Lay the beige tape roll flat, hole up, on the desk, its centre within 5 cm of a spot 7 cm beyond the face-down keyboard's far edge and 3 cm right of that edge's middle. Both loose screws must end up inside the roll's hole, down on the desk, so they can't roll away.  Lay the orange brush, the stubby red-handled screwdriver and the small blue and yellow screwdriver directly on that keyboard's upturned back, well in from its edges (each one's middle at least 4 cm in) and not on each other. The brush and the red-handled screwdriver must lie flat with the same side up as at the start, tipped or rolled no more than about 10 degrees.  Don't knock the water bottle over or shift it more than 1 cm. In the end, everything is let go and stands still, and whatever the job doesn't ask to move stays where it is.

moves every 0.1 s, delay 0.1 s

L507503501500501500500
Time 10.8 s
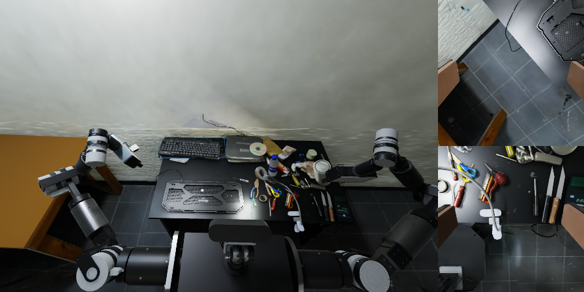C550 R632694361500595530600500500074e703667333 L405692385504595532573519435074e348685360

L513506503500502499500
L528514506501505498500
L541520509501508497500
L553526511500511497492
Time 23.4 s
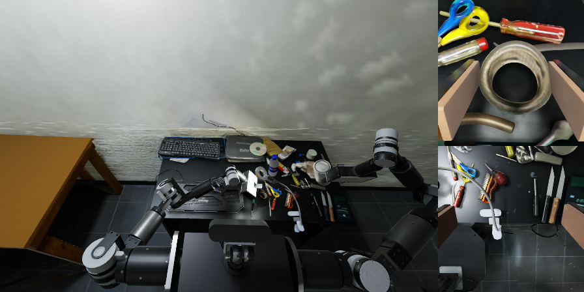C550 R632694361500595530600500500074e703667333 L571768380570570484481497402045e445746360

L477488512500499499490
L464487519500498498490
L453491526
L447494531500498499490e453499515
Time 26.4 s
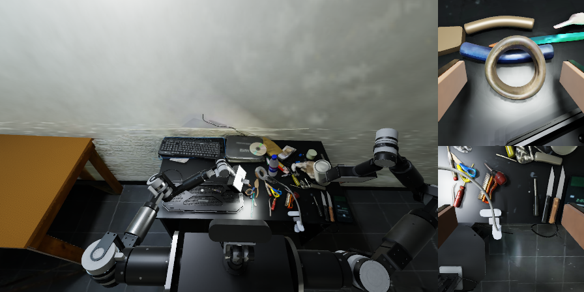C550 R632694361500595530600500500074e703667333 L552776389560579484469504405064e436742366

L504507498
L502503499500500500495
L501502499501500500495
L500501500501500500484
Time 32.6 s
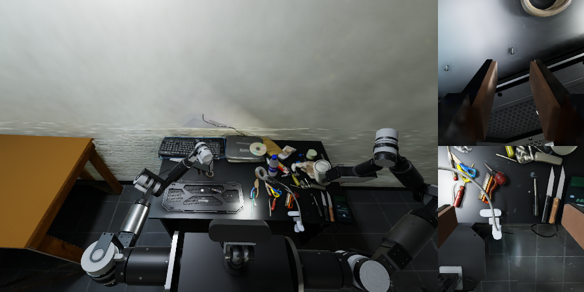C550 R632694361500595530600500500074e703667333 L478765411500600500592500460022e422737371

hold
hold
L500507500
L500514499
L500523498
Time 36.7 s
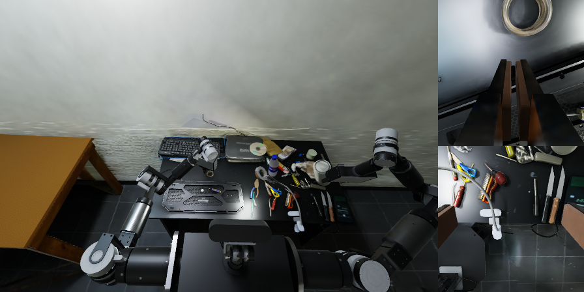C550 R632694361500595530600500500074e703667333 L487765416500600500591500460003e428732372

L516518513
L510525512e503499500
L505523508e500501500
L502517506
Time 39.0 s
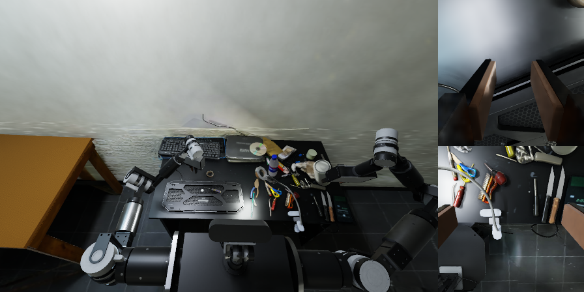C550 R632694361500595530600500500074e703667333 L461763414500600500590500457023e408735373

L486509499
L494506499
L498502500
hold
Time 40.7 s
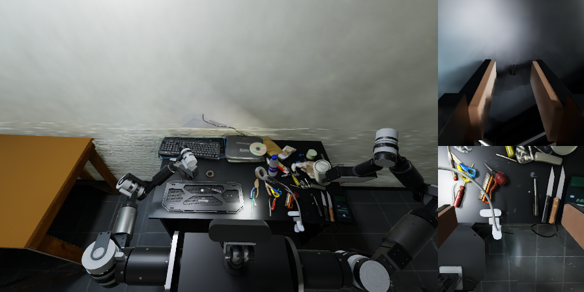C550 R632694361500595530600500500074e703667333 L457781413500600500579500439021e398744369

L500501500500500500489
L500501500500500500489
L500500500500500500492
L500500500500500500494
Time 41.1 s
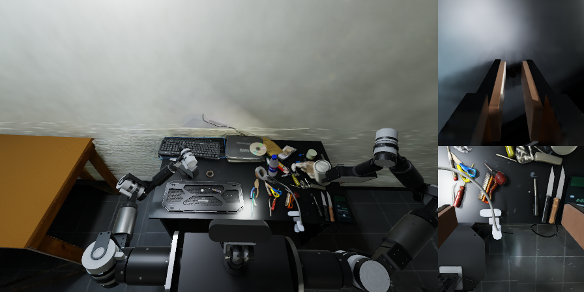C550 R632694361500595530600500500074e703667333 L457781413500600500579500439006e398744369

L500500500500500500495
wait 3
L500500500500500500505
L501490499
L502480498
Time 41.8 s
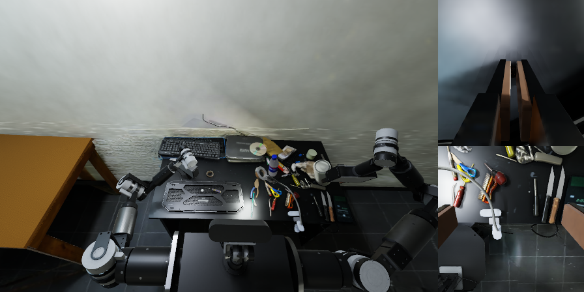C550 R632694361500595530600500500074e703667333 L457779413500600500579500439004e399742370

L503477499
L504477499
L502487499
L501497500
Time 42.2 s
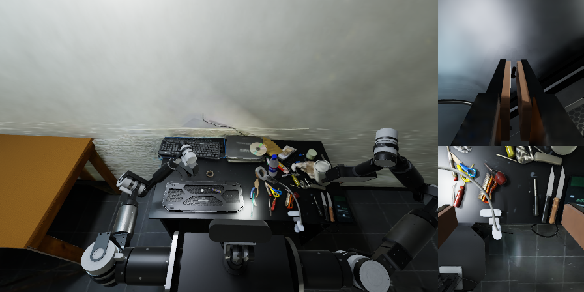C550 R632694361500595530600500500074e703667333 L458772413500600500579500439004e400739371

hold
hold
L502492500
L503484499
L510480500
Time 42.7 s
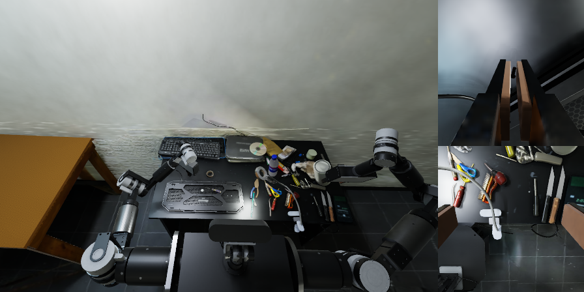C550 R632694361500595530600500500074e703667333 L459768412500600500579500439004e402737372

L516479501
L530487504500502500500
L542495507
L546503508500503500500
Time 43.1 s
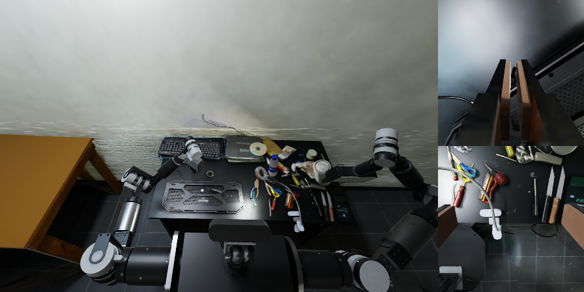C550 R632694361500595530600500500074e703667333 L471763414500600500578500438004e411732374

L548509509500504500500
L537518510
L525525511
L515524509
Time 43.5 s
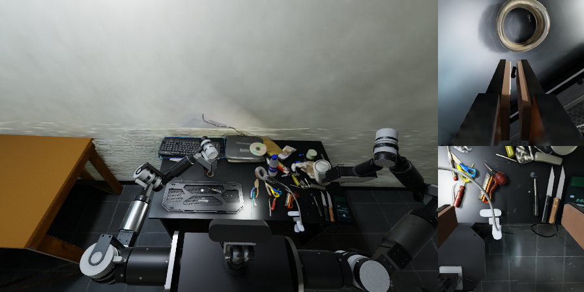C550 R632694361500595530600500500074e703667333 L487770419501600500576500435004e424729374

L509520507
L505514505500501500514
L502508503500501500509
L501504501e507505497
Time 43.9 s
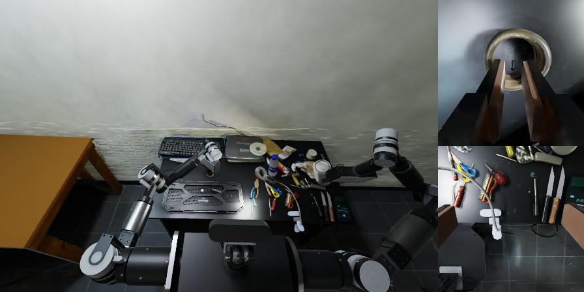C550 R632694361500595530600500500074e703667333 L489777421500600500576500435014e428730373

Le506505497
hold
hold
hold
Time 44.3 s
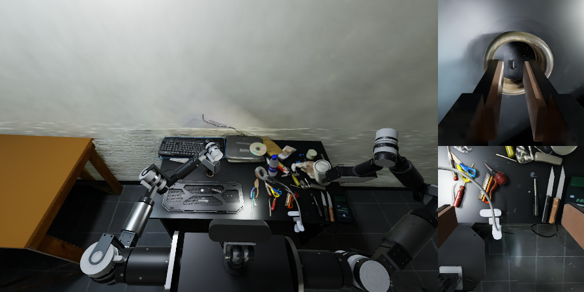C550 R632694361500595530600500500074e702667334 L490777421500600500576500435013e428730373

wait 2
R499506503498501500500 L500491500
R498512505496502500500 L500483500
R495527511491505499500 L496477501
R492539517487507499500 L491473500
R490554522482509500500 L472474499500499500512
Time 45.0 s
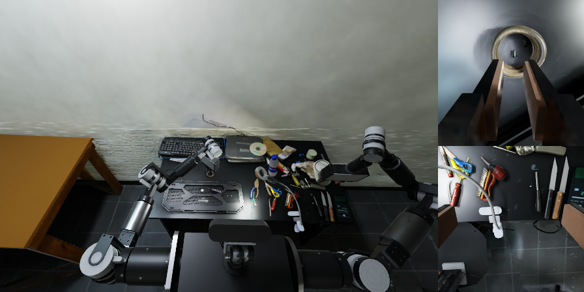C550 R630704366502598518600499494074e700673339 L488768421500600500575500434013e425727374

R489564525479512500500 L455478499500499500512
R489568525477514501491e485536524 L443474499500500500521
R489569525476514503491e485539521 L436467499500500500517
R488569522477513503494 L444465500501499500519
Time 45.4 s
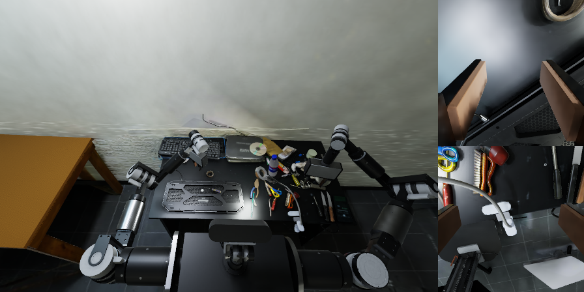C550 R626733377499599484597497474067e693688349 L464756420500600499576500434042e412725376

R486569519477512504500 L453465500501499500513
R486559510481509504500 L469475500500500500509
R486550502486506503500 L482485500500500499505
R489534499491504502500 L492493500
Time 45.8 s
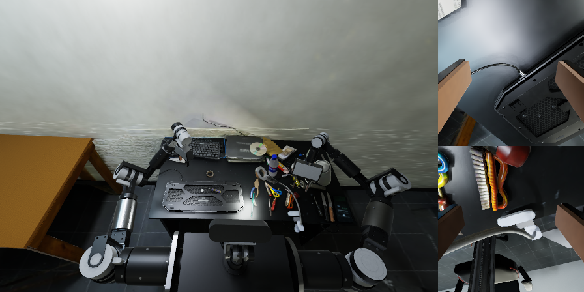C550 R620758382489590458592493462065e687703355 L450745420500600500576500435059e402722377

R493520498495502501500 L498498500
R497509499
R499503499
hold
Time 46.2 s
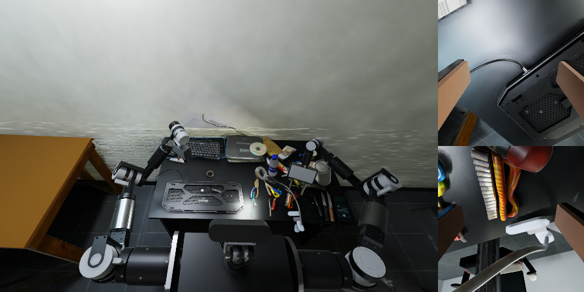C550 R618763382488588455592492461064e684708357 L449744420500600500576500435059e400721377

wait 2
R498505498499500500500
R497509496498501500500
R495513494497502500500
R494516493497502500500
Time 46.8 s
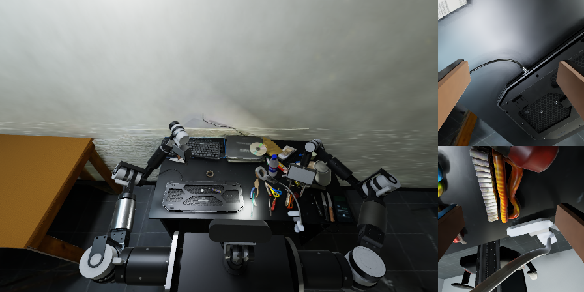C550 R617767380487587452591491460064e684710356 L449744420500600500576500435059e400721377

R496520493
R497522494499501500500
R498519496
R499516497
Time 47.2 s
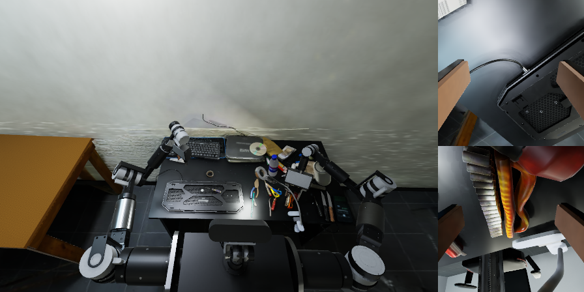C550 R615776378486586451590491458064e684715356 L449744420500600500576500435059e400721377

R500510498
R500505498
R500503499500500500492
R500502500500500500492
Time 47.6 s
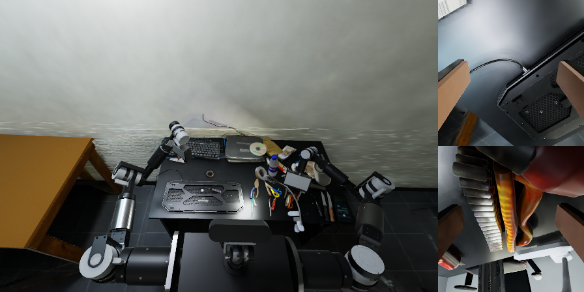C550 R615778377486586451590491458059e684716355 L449744420500600500576500435059e400721377

R500501500500500500460
R500501500500500500460
R500500500500500500460
R500500500500500500460
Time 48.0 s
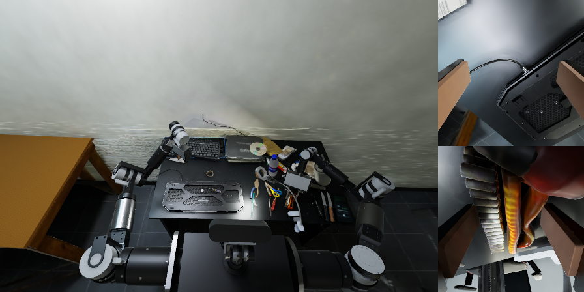C550 R615778377486586451590491458044e684716355 L449744420500600500576500435059e400721377

R500500500500500500460
R497496501
R495492503
R491486505
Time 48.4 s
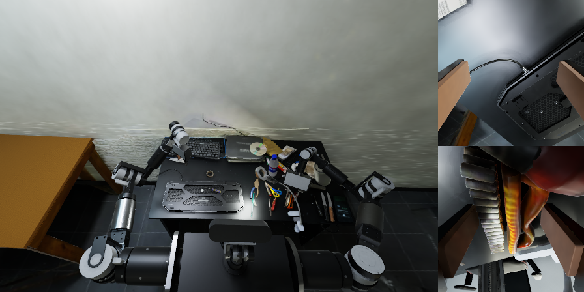C550 R614777378486586451591491459044e683716356 L449744420500600500576500435059e400721377

R488482507
R490485507
R493490506501499501490
R496495503
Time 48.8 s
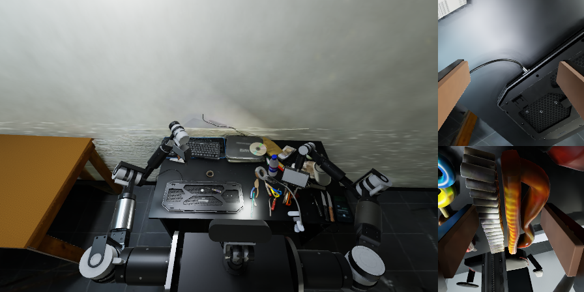C550 R610771381486586451591491459044e680713359 L449744420500600500576500435059e400721377

R499498500
hold
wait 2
R496495504501500500490
R493491507502499500490
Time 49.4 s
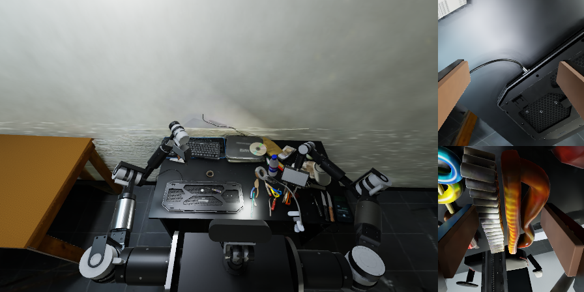C550 R609770381486587452591492459044e679712360 L449744420500600500576500435059e400721377

R485485516507497501490
R479480524512496502490
R471476524513497503490
R465475521513497503490
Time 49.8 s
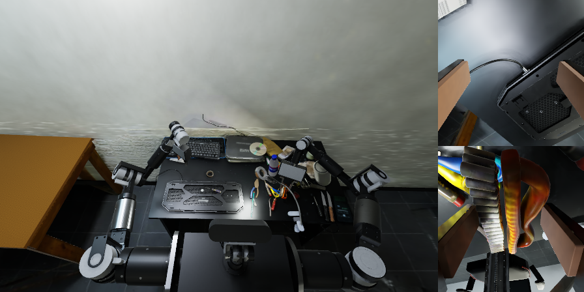C550 R599761391485593467593501463044e671706364 L449744420500600500576500435059e400721377

R457475514509500501490
R450474508506503500490
R446481509502505500490
R444489511498507499490
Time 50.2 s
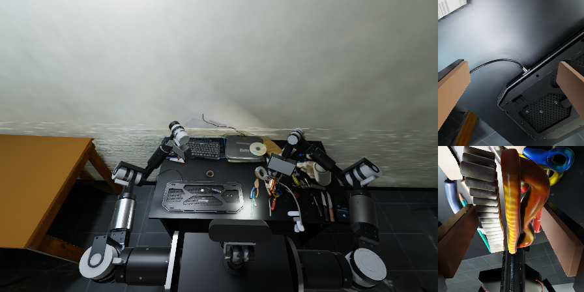C550 R577752396484595473590504457044e655702370 L449744420500600500576500435059e400721377

R439500513493511500490
R434507514490514501490
R433515509490516501490
R434520503491518502490
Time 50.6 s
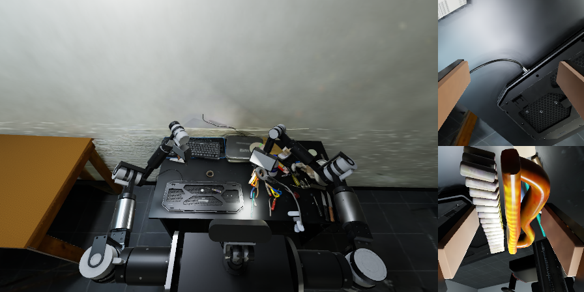C550 R553755401477591466580499441044e636704375 L449744420500600500576500435059e400721377

R445523494493514502490
R454525487496510501490
R465524482498505500490
R474522478
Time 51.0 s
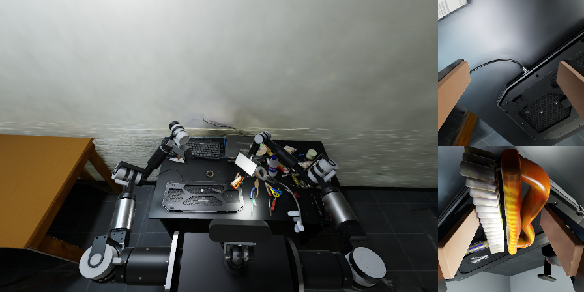C550 R531766396469588465570495428044e622711374 L449744420500600500576500435059e400721377

R483516483
R489511488
R494507493500501500515
R496504496500501500515
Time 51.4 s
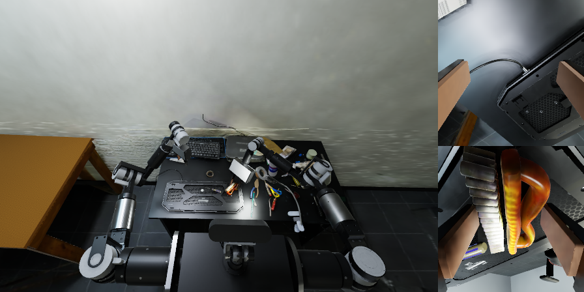C550 R527770392469588465569495428053e620715374 L449744420500600500576500435059e400721377

R498502498500500500510
hold
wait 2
R505496504
R509492508
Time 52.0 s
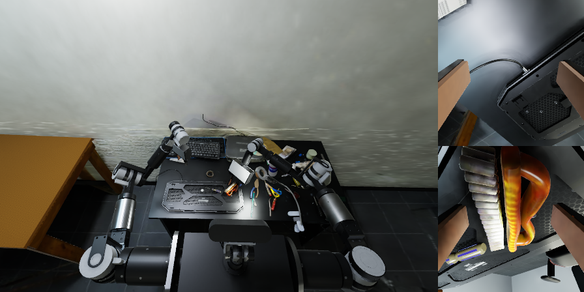C550 R528770392469588465569495428059e620713374 L449744420500600500576500435059e400721377

R517483517
R524476524
R533472525503494498500
R540470523505489496500
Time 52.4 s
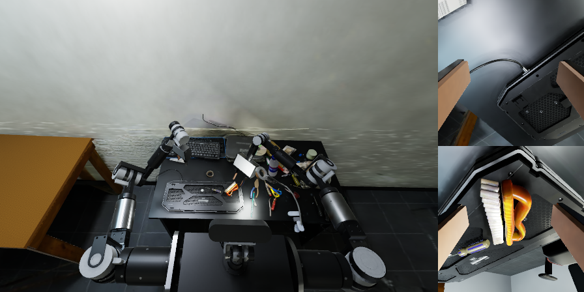C550 R540759401474590465574495433059e624705375 L449744420500600500576500435059e400721377

R550467519510481494500
R558466515515474492500
R561470511518471493500
R562475507519469495500
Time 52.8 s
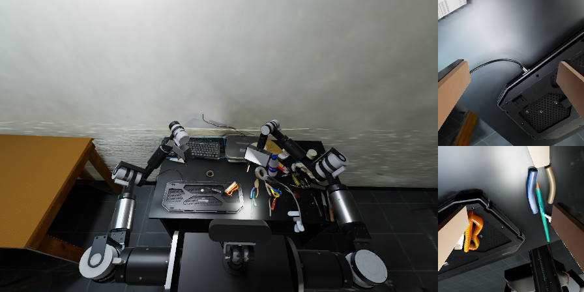C550 R561748406493597477592498462059e635694374 L449744420500600500576500435059e400721377

R562483501519469498493
R561489498518469501493
R560498494517468503500
R558505491517468505500
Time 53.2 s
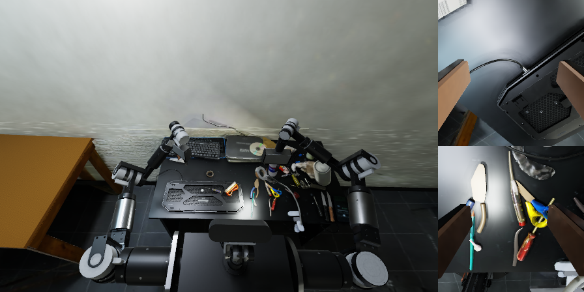C550 R587743405497600504599503511053e663689367 L449744420500600500576500435059e400721377

R555515486515468507500
R553521482512468508500
R547527479509471509500
R540531477507474510500
